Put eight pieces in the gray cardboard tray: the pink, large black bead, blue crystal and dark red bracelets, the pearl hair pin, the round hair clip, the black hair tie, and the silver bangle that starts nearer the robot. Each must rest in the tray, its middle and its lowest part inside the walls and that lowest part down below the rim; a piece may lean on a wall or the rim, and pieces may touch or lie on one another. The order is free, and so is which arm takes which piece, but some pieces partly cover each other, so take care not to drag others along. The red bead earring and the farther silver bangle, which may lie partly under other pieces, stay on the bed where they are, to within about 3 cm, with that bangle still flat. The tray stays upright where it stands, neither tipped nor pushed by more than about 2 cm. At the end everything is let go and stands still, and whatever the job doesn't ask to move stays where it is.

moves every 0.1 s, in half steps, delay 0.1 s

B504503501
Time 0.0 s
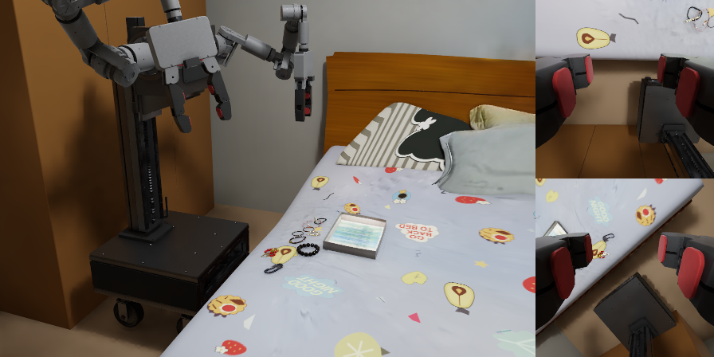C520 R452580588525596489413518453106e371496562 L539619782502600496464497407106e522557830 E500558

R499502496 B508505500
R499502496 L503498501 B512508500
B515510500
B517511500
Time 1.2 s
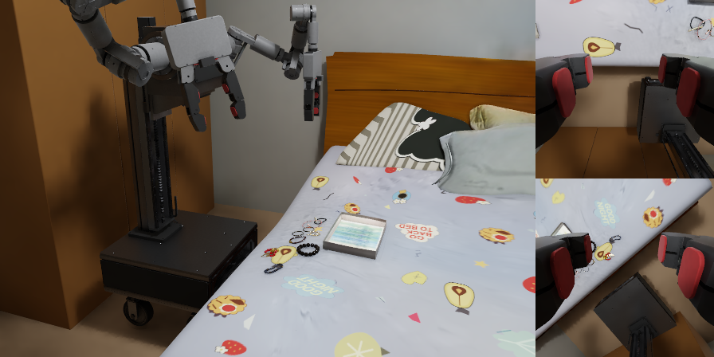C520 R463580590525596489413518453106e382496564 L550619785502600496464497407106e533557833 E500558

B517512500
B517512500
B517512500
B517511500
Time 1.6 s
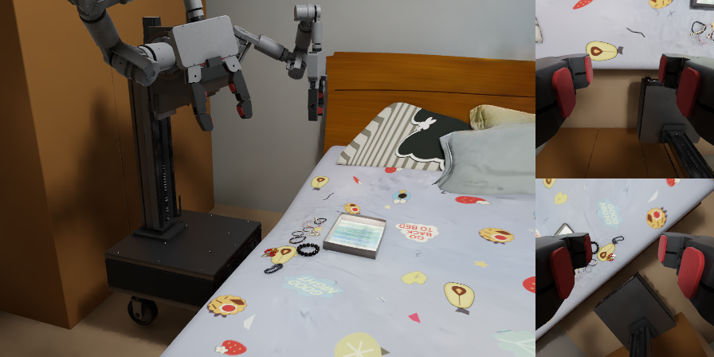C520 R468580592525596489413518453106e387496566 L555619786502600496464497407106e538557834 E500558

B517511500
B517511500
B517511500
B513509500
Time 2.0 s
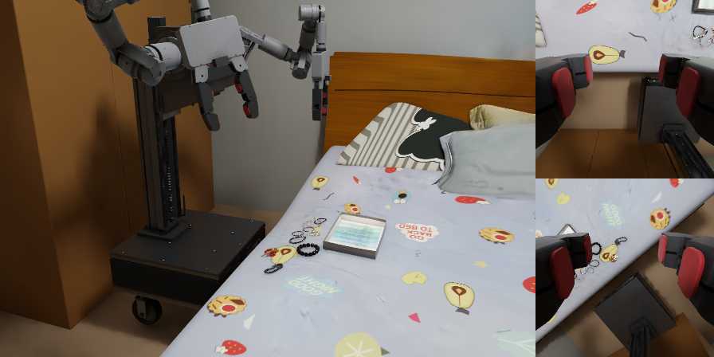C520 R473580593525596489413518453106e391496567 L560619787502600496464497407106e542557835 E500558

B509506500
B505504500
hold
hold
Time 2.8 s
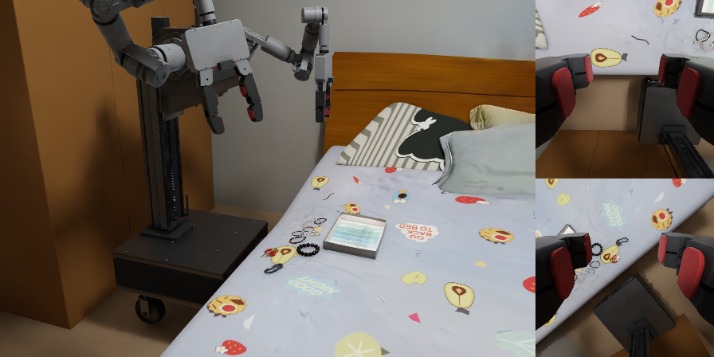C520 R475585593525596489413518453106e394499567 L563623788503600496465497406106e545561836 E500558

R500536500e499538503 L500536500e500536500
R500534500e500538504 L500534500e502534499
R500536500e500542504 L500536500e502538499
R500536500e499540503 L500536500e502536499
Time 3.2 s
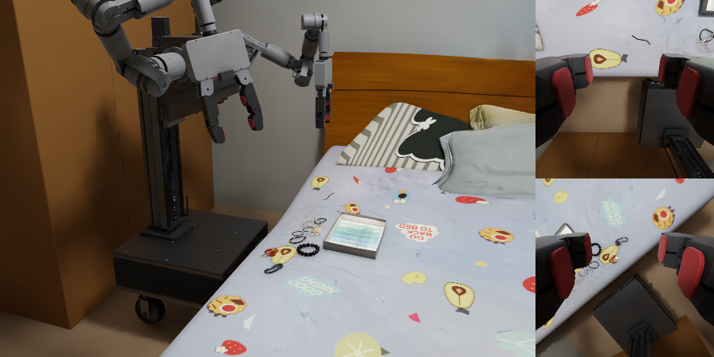C520 R475592593525596489413517453106e394507567 L562631788502600496465497406106e545568836 E500558

R500534500e498540505 L500536500e503534501
R500538500e498542507 L500538500e503538501
R500538500e500540504 L500536500e502538499
R500536500e501538502 L500536500e500536500
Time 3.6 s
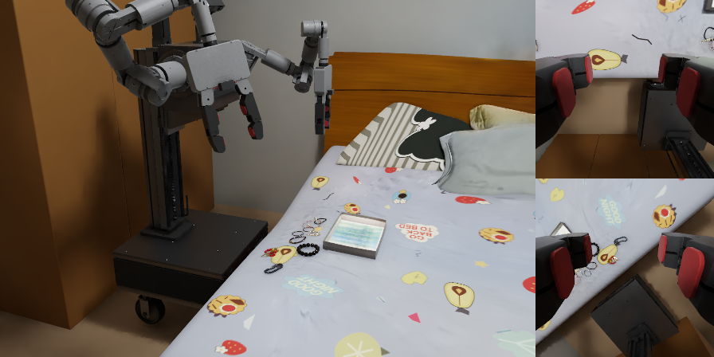C520 R475599593525596489413517453106e394514567 L562638788502600496465497407106e545575836 E500558

R500534500e500538504 L500534500e503534501
R500536500e500542504 L500536500e503538501
R500536500e501538502 L500538500e500538500
R500534500e498540505 L500536500e503536501
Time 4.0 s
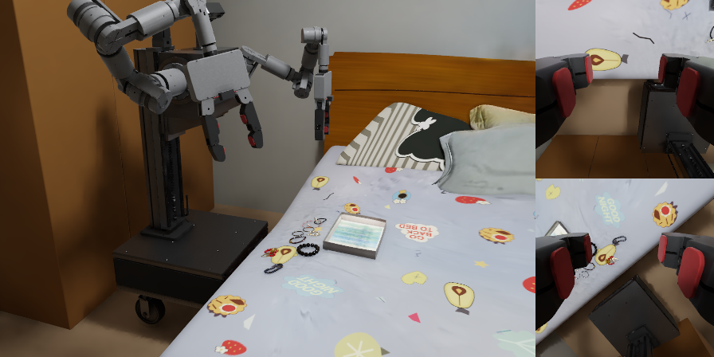C520 R475606593525596489413517453106e394520567 L562644788502600496465497406106e545582836 E500558

R500538500e498542505 L500536500e503538501
R500536500e499540503 L500536500e502536499
R501534502e500540504 L500534500e503536501
R500538500e498542507 L500538500e503538501
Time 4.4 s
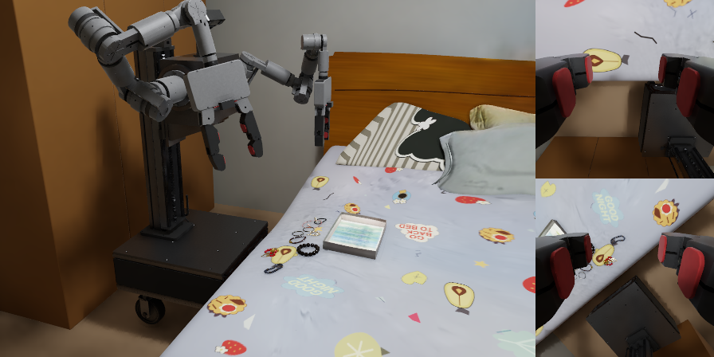C520 R475613593525596489413517454106e394527567 L563651787503600496465497407106e545589836 E500558

R500536500e500540504 L500536500e503538501
R500536500e501538502 L500536500e500536500
R500524500e500526504 L500522500e503524501
R500512500e500518504 L500512500e503514501
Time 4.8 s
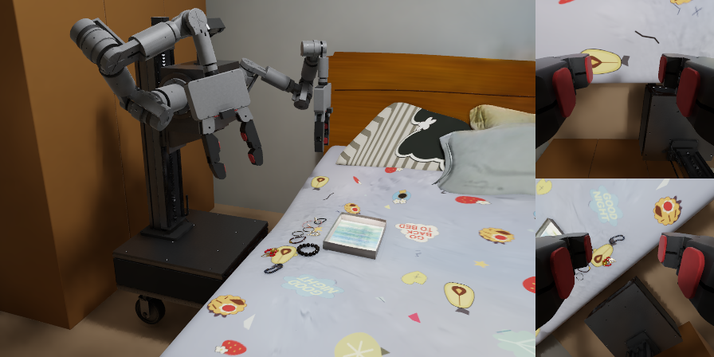C520 R475619593525596489413517454106e394533567 L562658788502600496465497407106e545595836 E500558

R500504500e500510504 L500506500e503506501
R501504502e498510505 L500506500e503506501
R500506500e498512505 L500506500e503506501
R500506500e498512507 L500506500e503506501
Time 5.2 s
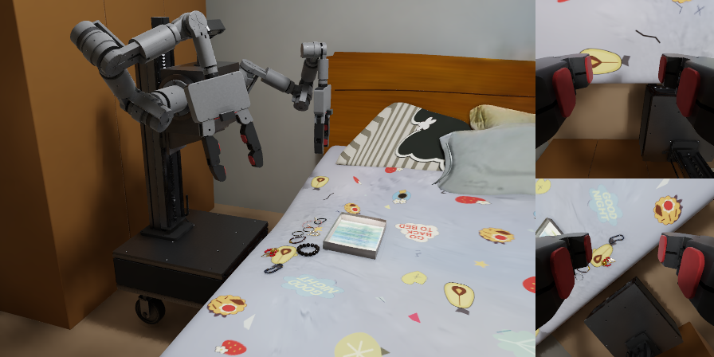C520 R475620593525596489413518453106e394534567 L562658788503600496464497407106e545596836 E500558

R500508500e499510503 L498508501e500508500
R500506500e500506500 L498506501e500506500
R500506500e501508502 L500506500e500506500
R500506500e499508503 L500506500e502506499
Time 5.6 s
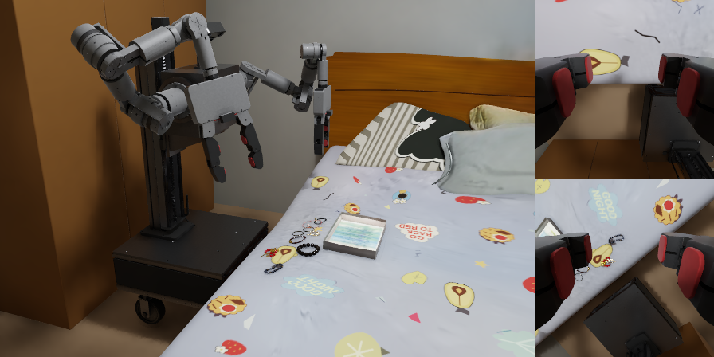C520 R475621593525596489413517453106e394536567 L562660788502600496464497407106e545597836 E500558

R500504500e499508503 L500506500e502506499
R500504500e500510504 L500506500e502506499
R500506500e500510504 L500506500e503506501
R502506499e498512505 L500506500e503506501
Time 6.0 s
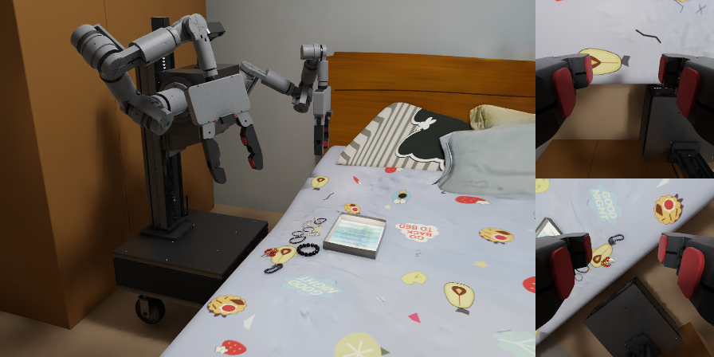C520 R475622593525596489413517453106e394536567 L562661788502600496465497406106e545598836 E500558

R500504500e498510507 Le503504501
Re499506503 Le502504499
Re500500500 Le500502500
Re500500500 Le500500500
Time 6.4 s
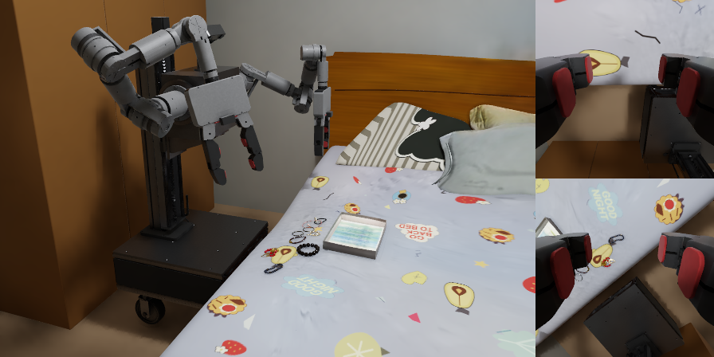C520 R475622593525596489413518454106e394538567 L562661787502600496464497407106e545599836 E500558

Re500500500 Le500500500
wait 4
R507508512509510501500
R514514525518518502500
R521520539527528505500
R525524548534536506500
R526530559540546509500
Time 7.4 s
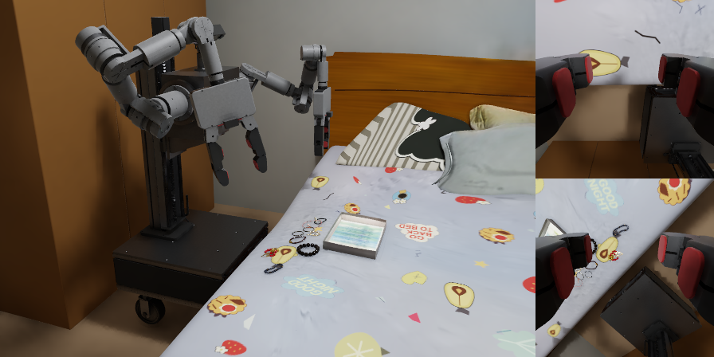C520 R479626600522598502406522475106e397539566 L562661787502600496464497407106e545599836 E500558

R528532564541550512500
R532536569546556519500
R534538573547562523500
R535540577547568529500
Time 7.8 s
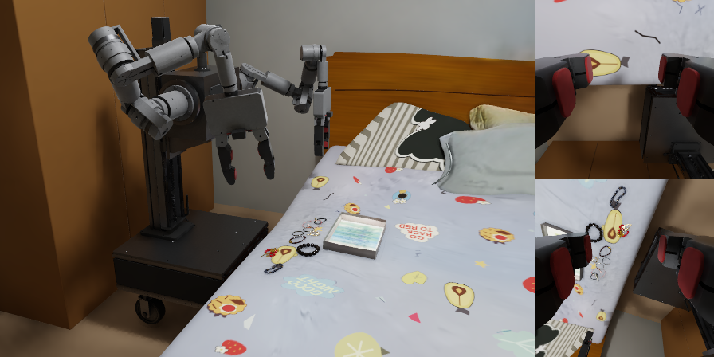C520 R486633615516595527403510521106e404542564 L562661787502600496464497407106e545599836 E500558

R536540578549570535500
R538544580550574541500
R540546579549576546500
R542550578549578550500
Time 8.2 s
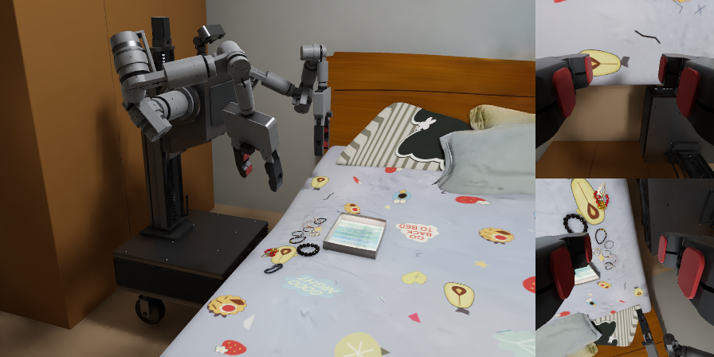C520 R494641631511584553430469565106e413548562 L562661787502600496464497407106e545599836 E500558

R544554577549580556500
R545558575547580562500
R546562570545578564500
R544568567544576567500
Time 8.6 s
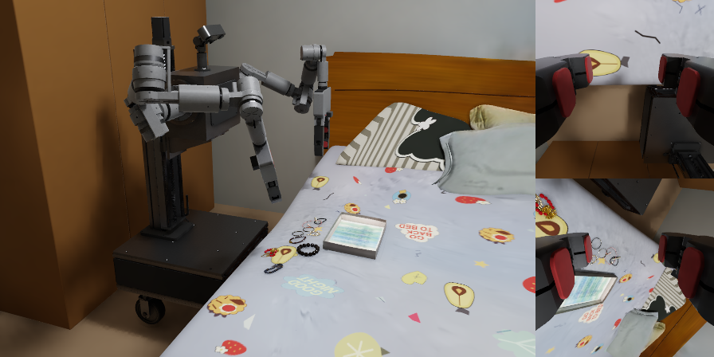C520 R503652647515568572496428569106e422557561 L562661787502600496464497407106e545599836 E500558

R545570562544574571500
R543574559542572572500
R542578555539570571500
R538580550539566569500
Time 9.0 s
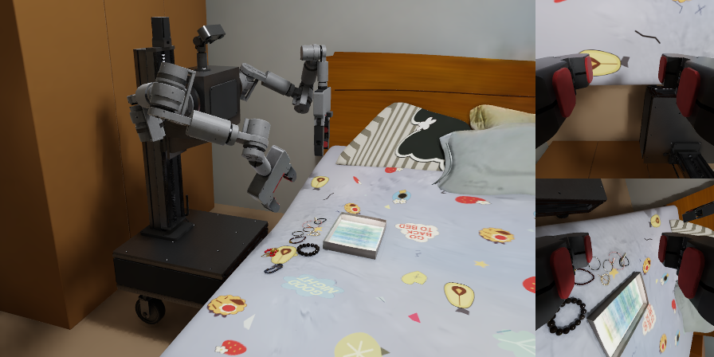C520 R513667659525554581563428529106e430568560 L562661787502600496464497407106e545599836 E500558

R537580546538562567500
R533578541535558564500
R529576536532554563500
R525570531529548555500
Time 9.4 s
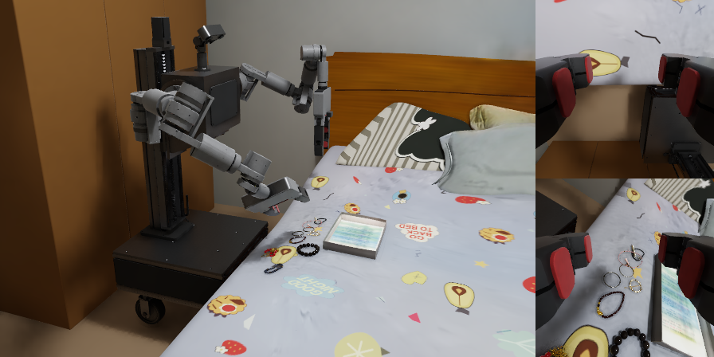C520 R520683668536547581592465479106e436580562 L562661787502600496464497407106e545599836 E500558

R521564528525544550500
R517552522521536539500
R513542517516528530500
R505524509508514516500
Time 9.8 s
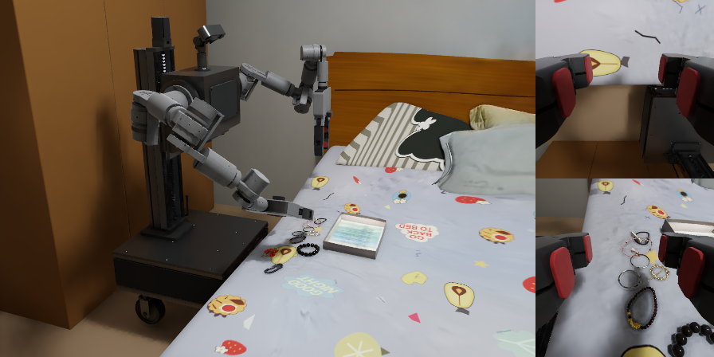C520 R524694672543547577588498452106e439588563 L562661787502600496464497407106e545599836 E500558

R501508502501504504500
hold
hold
hold
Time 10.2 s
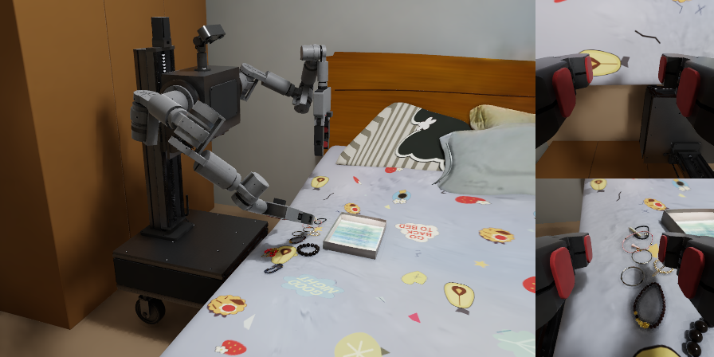C520 R525695672544547577587500450106e440590564 L562661787502600496464497407106e545599836 E500558

hold
R487512505
R472524511
R457540516499500496500
R448550520
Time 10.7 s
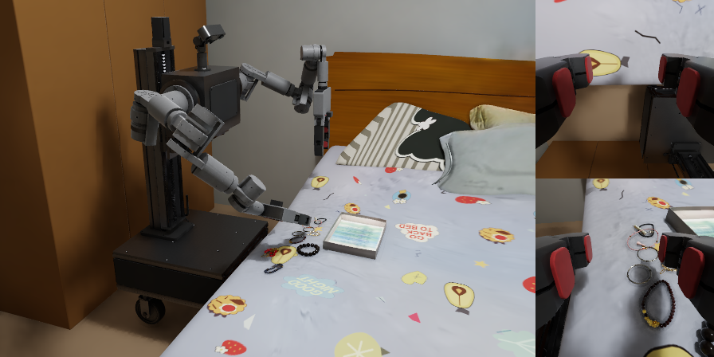C520 R520699674544546577587498451106e438593563 L562661787502600496464497407106e545599836 E500558

R460550513499500498500
R477544507
R489530504
R496518501
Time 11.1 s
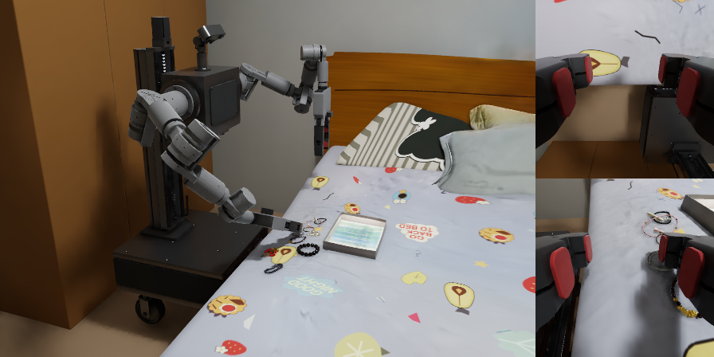C520 R514708676545546577587497451106e434600562 L562661787502600496464497407106e545599836 E500558

R499508503
hold
R500500500500500500500 B500500500
R500500500
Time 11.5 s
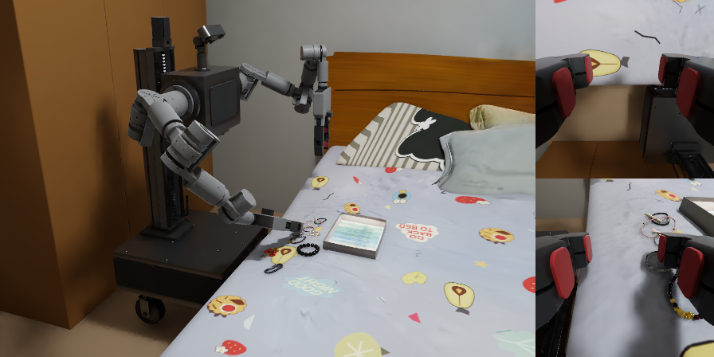C520 R515707676545545577587496451106e434601563 L562661787502600496464497407106e545599835 E500558

hold
hold
hold
hold
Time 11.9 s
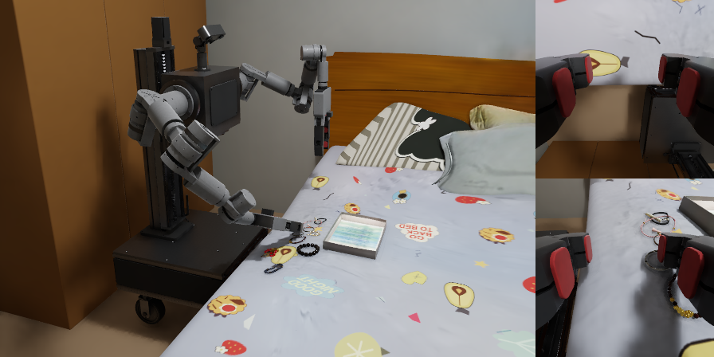C520 R515707676545545577587496451106e434601563 L562661787502600496464497407106e545599835 E500558

R497506499
R494510500499502503500
R494510500
R498508501
R500506500
R500504500
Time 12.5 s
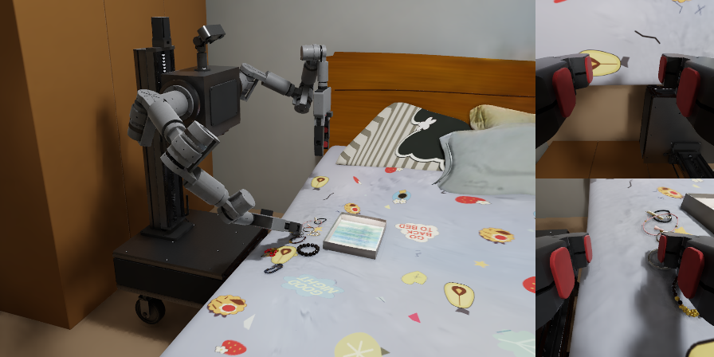C520 R514708677545546576587496451106e434602562 L562661787502600496464497407106e545599835 E500558

R487504505
R474506510
R454510515
R441512520
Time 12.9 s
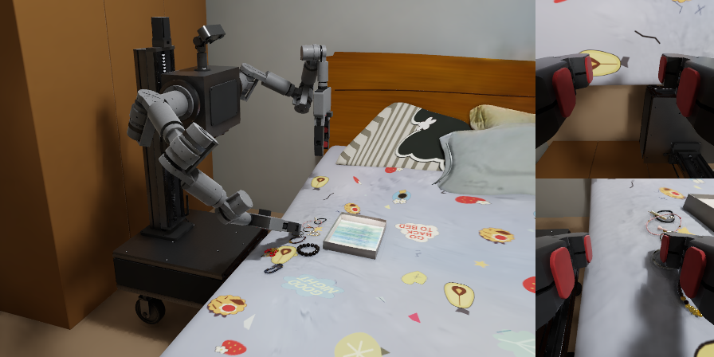C520 R510708679546546576587495451106e431603562 L562661787502600496464497407106e545599835 E500558

R432512523
R429512522
R431512522
R435512520
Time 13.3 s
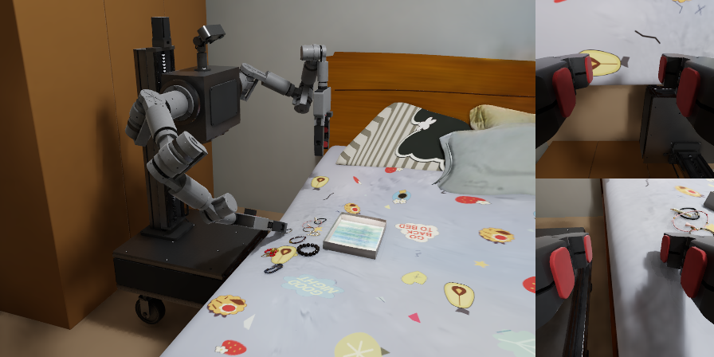C520 R495710685545545577587496451106e423607559 L562661787502600496464497407106e545599836 E500558

R448510515
R462508512
R475506507
R482506504
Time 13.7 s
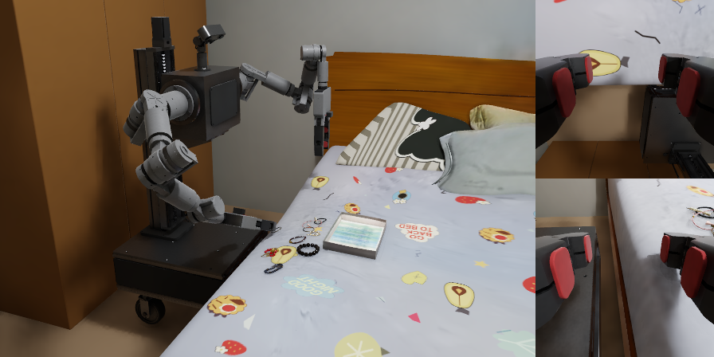C520 R487711688545545577587496451106e416611559 L562661787502600496464497407106e545599836 E500558

R488506502
R488504502
R490504502
R494504500
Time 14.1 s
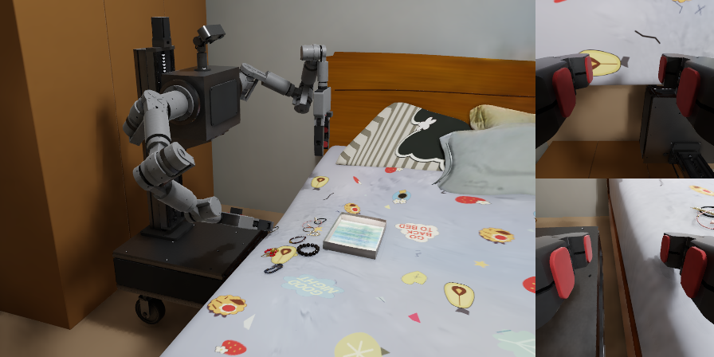C520 R485711688545545577587496451106e415611558 L562661787502600496464497407106e545599836 E500558

R497504499
R497504499
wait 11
R499492498
R499480498
R514484493
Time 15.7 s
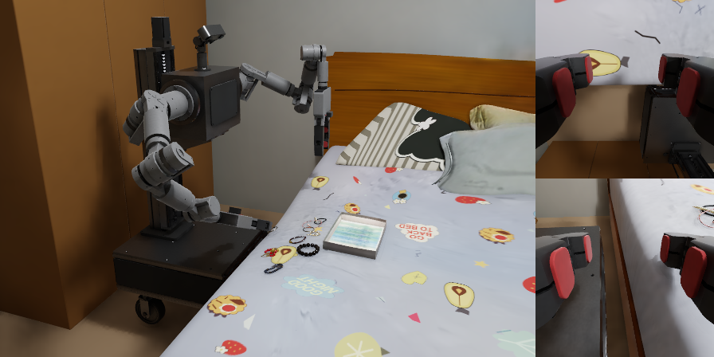C520 R484710688545546576587497451106e415610558 L562661787502600496464497407106e545599836 E500558

R531494486
R519508495
R506520498
R498516501
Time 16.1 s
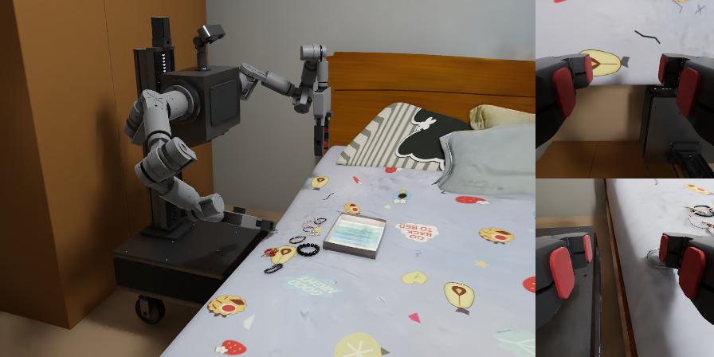C520 R487711686545546576587497450106e417609558 L562661787502600496464497407106e545599836 E500558

R500508500
R493504503
R485504506
R481504507
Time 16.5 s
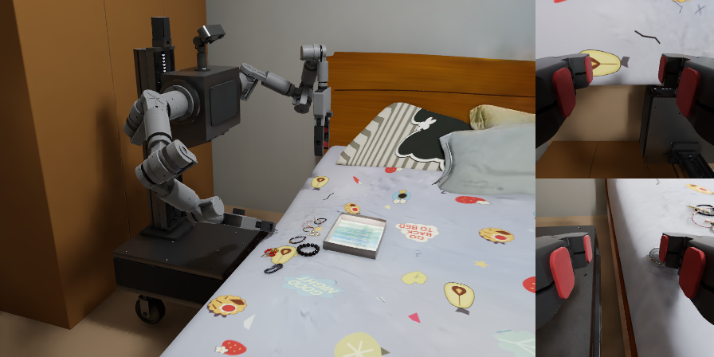C520 R487711687546546576587496451106e416611558 L562661787502600496464497407106e545599836 E500558

R481504505
R482504504
R484504504
R489504504
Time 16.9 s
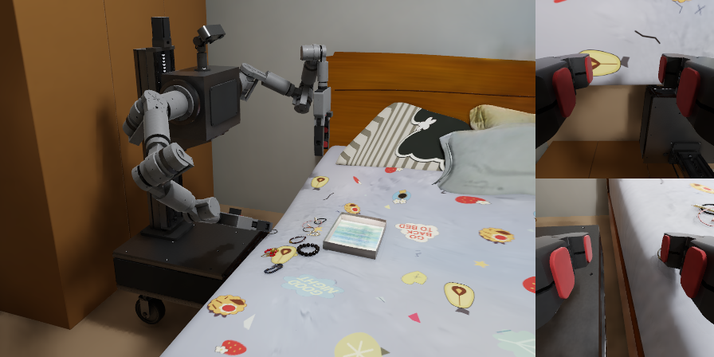C520 R483711688545546576587496451106e414612558 L562661787502600496464497407106e545599836 E500558

R493502503
R496492501
R497482499
R499476498500496489500
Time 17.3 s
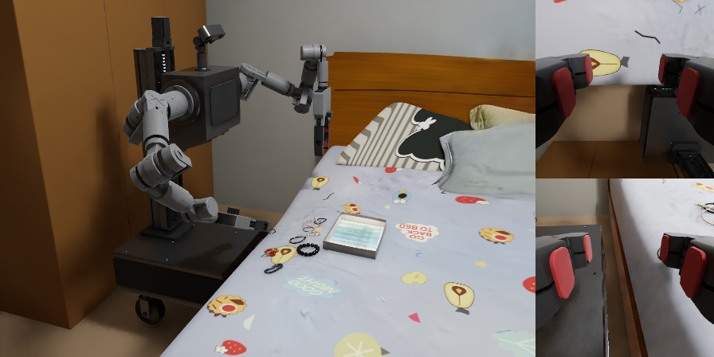C520 R482711688545546576587497450106e412612558 L562661787502600496464497407106e545599836 E500558

R502470499500492478500
R506480500498488467500
R514490497498484456500
R516502496497482448500
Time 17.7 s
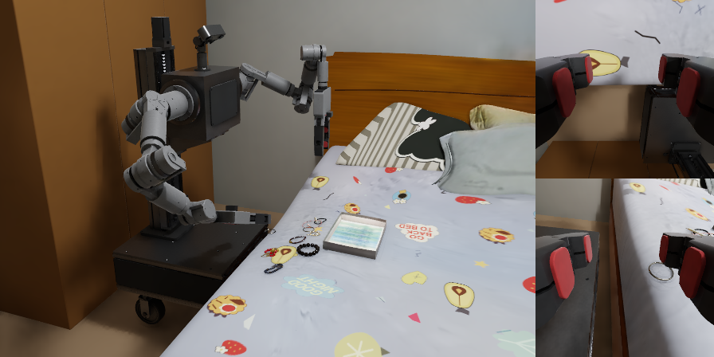C520 R484706688548536580587475458106e408616559 L562661787502600496464497407106e545599836 E500558

R516508498499480445500
R514510503499480447500
R512510504499482451500
R506510504500486461500
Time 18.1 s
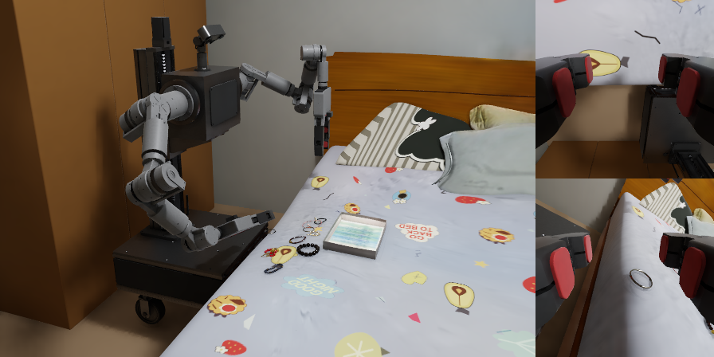C520 R488708687548518586576442470106e408628566 L562661787502600496464497407106e545599835 E500558

R500512504500488472500
R498506505501494485500
hold
hold
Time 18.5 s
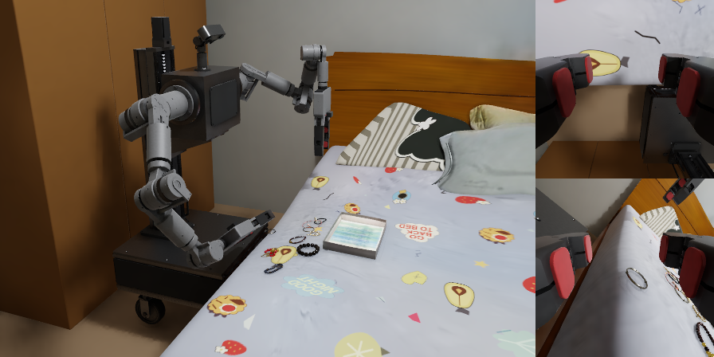C520 R488710687546512588569433473106e410635572 L562661787502600496464497407106e545599836 E500558

hold
hold
R501506497500500500460
R502512495500500500460
R507516491500500500514
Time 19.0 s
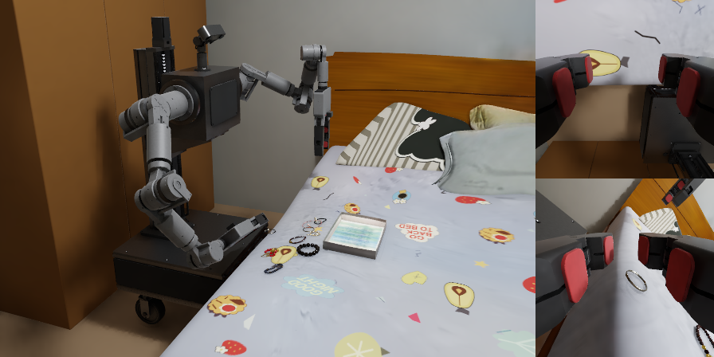C520 R489710687546512588569433473070e411635573 L562661787502600496464497407106e545599836 E500558

R510518492500500500495
R509514495500500500507
R509510496
R507510497
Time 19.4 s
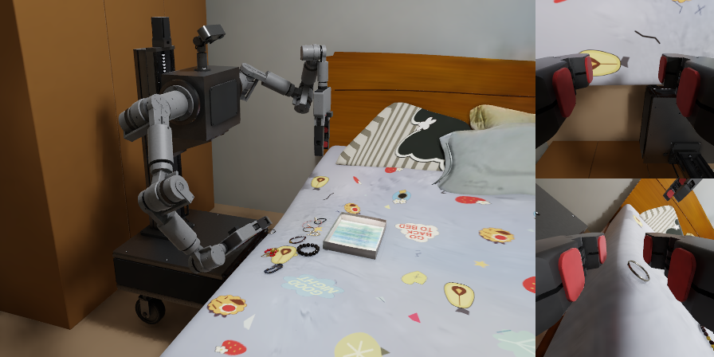C520 R490713685546512588569433473050e412637575 L562661787502600496464497407106e545599835 E500558

R507510497500500500512
R506506498
R504504499
R502502499500500500460
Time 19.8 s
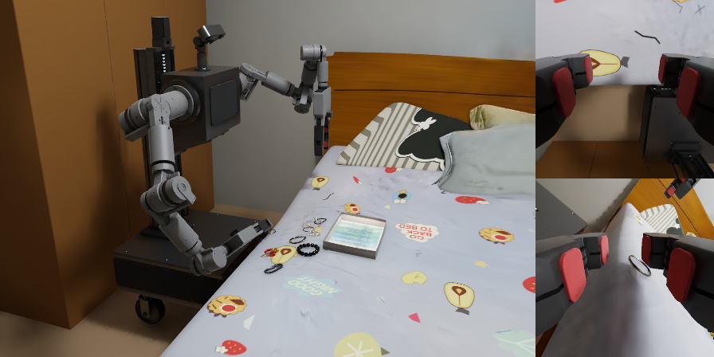C520 R491715685546512588569433473068e413638576 L562661787502600496464497407106e545599835 E500558

R500500500500500500460
R500500500500500500496
R500500500500500500474
hold
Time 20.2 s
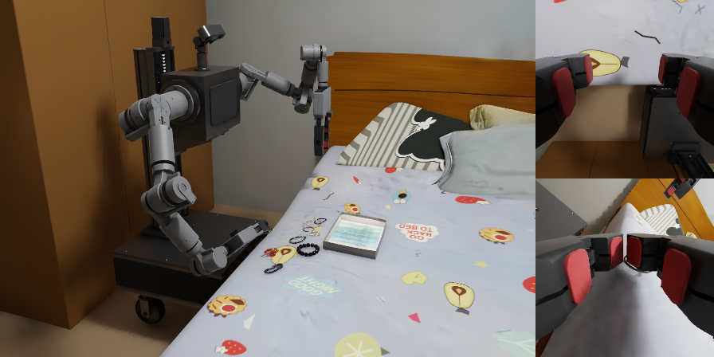C520 R492715685546512588569433473002e414638576 L562661787502600496464497407106e545599835 E500558

hold
hold
hold
R500494500
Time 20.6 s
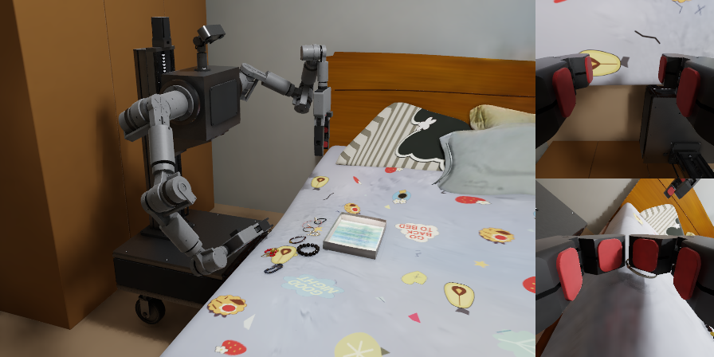C520 R492715685546512588569433473001e413638576 L562661787502600496464497407106e545599835 E500558

R498490501
R494476502
R493468503
R493462503
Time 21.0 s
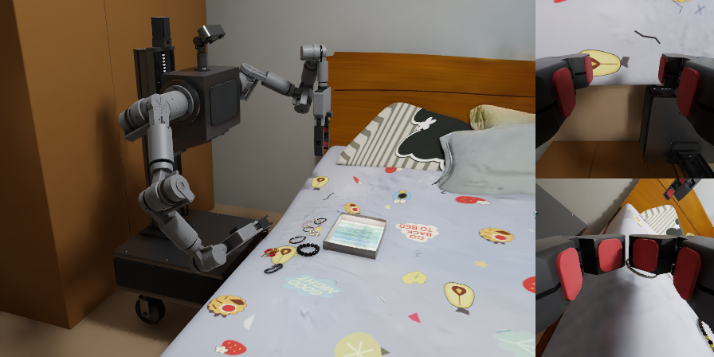C520 R490710686546512588569433473001e412635573 L562661787502600496464497407106e545599836 E500558

R490462502
R496476500
R499494498
hold
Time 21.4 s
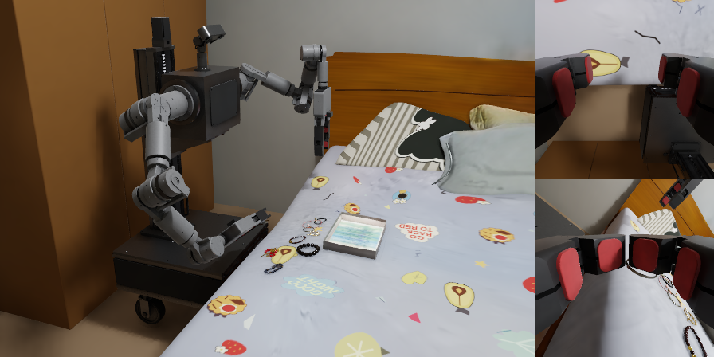C520 R489705686546512588569433473001e410631569 L562661787502600496464497407106e545599836 E500558

hold
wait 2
R512494498501502504499
R523486498500504506499
R539474496502508510499
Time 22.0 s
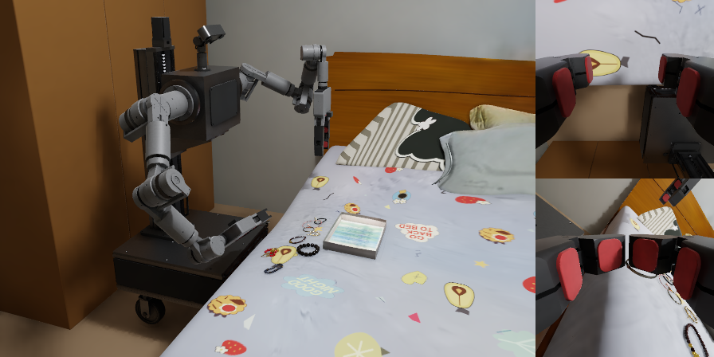C520 R492704686547513587570435472001e411630568 L562661787502600496464497407106e545599836 E500558

R553466493503510514499
R567458492502512516499
R577452490503516518499
R591448485502518523499
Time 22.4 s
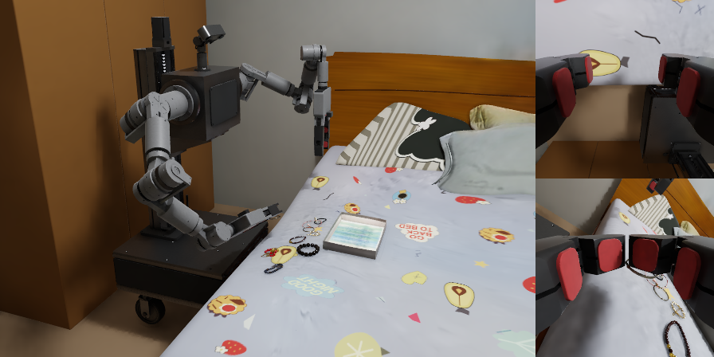C520 R505695684552517583575444464001e414622564 L562661787502600496464497407106e545599835 E500558

R597448485503518525499
R611452484504520526499
R618460485504522528499
R627468486504522528499
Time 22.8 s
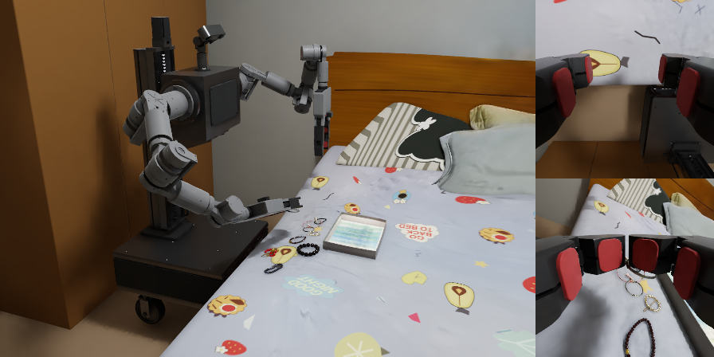C520 R527686681560526576578461451001e423611562 L562661787502600496464497407106e545599835 E500558

R632476487504522528499
R632482487504522528499
R632488487505522530499
R630496487504522528499
